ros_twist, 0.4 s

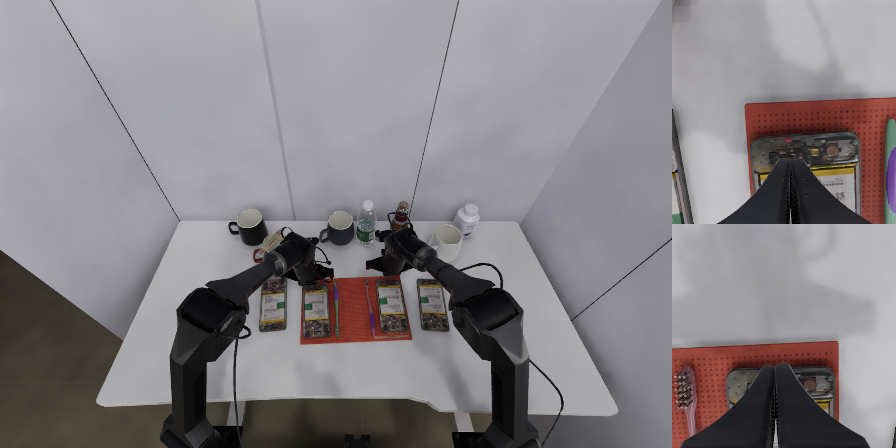R 430 -121 46, 22 2 -98, 1 -100 -1, 0. L 393 108 44, 16 -3 -99, 2 -100 3, 0. Camera -87 7 853, 66 3 -75, 2 -100 -2

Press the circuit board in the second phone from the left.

right_twist: {linear: {x: 0.000, y: 0.000, z: 0.000}, angular: {x: 0.00, y: 0.00, z: 0.00}}
right_gripper: {position: 0.000}
left_twist: {linear: {x: 0.018, y: -0.016, z: -0.016}, angular: {x: 0.00, y: -0.05, z: 0.00}}
left_gripper: {position: 0.000}
